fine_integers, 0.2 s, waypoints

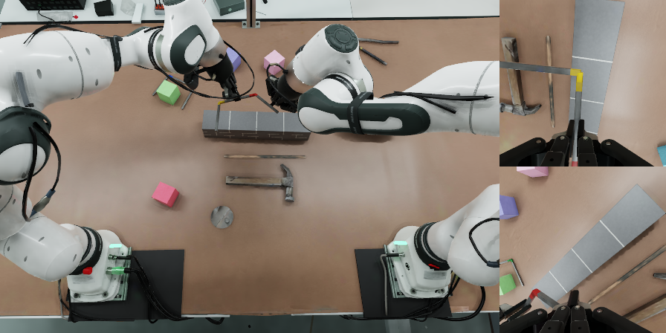R 410 -53 252, 18 30 -94, -67 -66 -34, 0. L 454 61 223, -11 -32 -94, 99 3 -12, 7. Camera -87 20 1037, 35 0 -94, -1 -100 -1
40998,-5343,25188,-25783,10548,-737,22,45418,6136,22307,20420,21382,-4722,734

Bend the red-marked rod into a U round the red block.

40426,-2794,24607,-25906,10523,-1043,0,46379,6162,22508,16738,24694,-4991,3
